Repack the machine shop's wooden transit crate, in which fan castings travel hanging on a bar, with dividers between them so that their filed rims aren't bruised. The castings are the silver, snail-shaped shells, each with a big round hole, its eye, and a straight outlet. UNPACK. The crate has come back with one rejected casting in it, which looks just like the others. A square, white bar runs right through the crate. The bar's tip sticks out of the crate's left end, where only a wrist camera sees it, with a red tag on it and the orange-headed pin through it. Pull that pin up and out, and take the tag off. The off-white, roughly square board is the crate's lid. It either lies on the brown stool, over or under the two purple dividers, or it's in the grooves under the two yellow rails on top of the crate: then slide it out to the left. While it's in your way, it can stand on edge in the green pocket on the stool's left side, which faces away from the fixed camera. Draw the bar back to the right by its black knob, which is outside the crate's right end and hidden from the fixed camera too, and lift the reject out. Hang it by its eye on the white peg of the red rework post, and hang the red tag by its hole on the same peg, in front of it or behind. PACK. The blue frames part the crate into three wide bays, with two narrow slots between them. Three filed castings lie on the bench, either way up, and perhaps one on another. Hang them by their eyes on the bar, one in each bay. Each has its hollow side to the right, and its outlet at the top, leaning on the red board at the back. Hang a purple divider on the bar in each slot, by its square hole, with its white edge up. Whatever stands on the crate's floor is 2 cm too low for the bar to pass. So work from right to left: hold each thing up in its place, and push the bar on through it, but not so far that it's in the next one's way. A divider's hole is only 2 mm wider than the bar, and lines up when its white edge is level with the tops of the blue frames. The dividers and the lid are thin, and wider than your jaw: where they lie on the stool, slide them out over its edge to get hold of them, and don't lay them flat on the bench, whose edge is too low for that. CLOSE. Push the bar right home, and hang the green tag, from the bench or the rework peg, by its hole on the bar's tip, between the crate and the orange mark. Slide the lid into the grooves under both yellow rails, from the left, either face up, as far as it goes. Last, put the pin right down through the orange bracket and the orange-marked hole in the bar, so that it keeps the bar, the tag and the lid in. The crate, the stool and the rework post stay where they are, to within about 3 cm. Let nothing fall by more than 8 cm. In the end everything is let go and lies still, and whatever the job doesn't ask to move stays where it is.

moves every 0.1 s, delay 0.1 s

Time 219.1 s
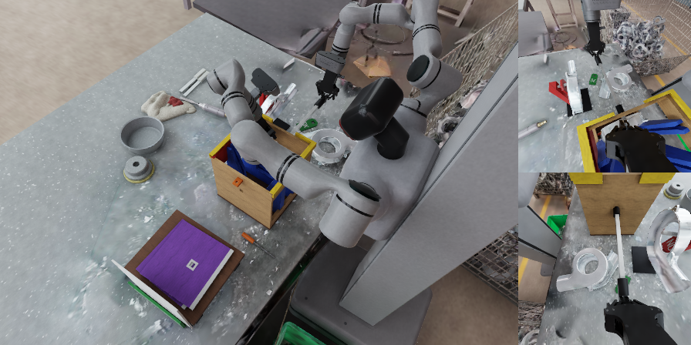C556 R564742493485597479420500560006e623650489 L515725437540589519555493417009e500656373

L501500500500500500539
L500500500500500500531
L499499502501500500512
L500498504
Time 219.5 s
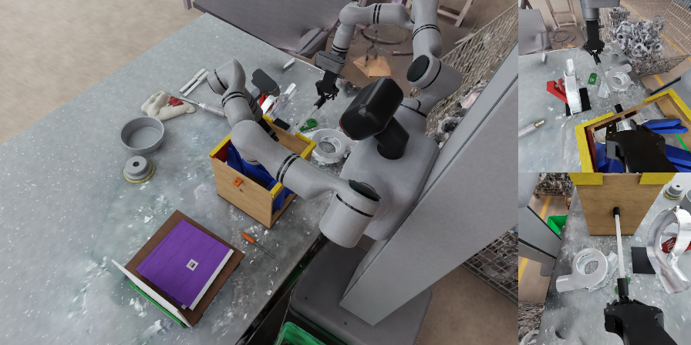C556 R564742493485597479420500560006e623650489 L515725437540590518555493417042e500656373

L501498503
L500498503
L500498504
L494485500
